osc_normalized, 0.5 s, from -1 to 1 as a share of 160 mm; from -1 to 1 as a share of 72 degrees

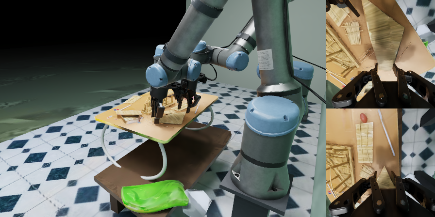R 413 17 36, 15 3 -99, -99 7 -15, 46. L 476 162 24, 16 3 -99, -78 62 -11, 49. Camera -67 852 441, 54 -75 -39, -81 -58 0

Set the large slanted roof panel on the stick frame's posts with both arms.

[0.001, 0.001, -0.033, 0.000, 0.000, 0.000, -0.04, 0.000, 0.000, 0.000, 0.000, 0.000, 0.000, 0.81]
